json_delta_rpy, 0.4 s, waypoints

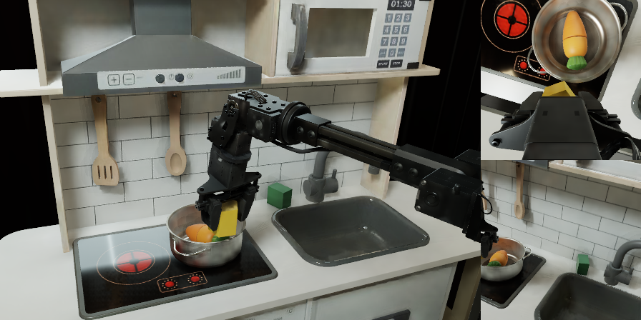R 303 109 109, 15 6 -99, 24 -97 -2, 38. Camera -184 328 418, 83 -40 -39, -42 -90 4

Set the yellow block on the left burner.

{"arm": {"position": {"x": 62.8, "y": 96.8, "z": -18.5}, "rotation": {"roll": -0.7, "pitch": 0.9, "yaw": 20.0}, "grip": 0.00}}
